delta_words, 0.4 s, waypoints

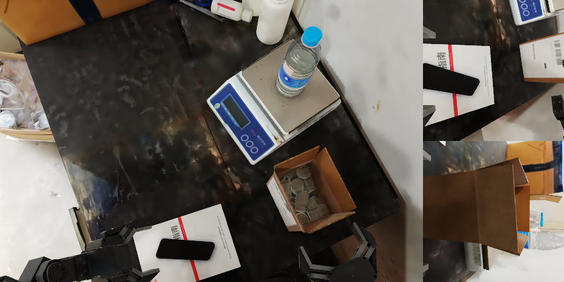R 199 769 1, -37 28 89, 92 0 39, 107. L -142 780 -37, 66 73 16, 22 2 -98, 78. Camera 866, -3 97 23, 100 3 0

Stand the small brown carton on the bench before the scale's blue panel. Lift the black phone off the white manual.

R left 8 down 4 away 1 tipaway 1 ccw 1 tipleft 1 L right 35 down 24 near 5 tipnear 2 cw 16 tipleft 3 close 8
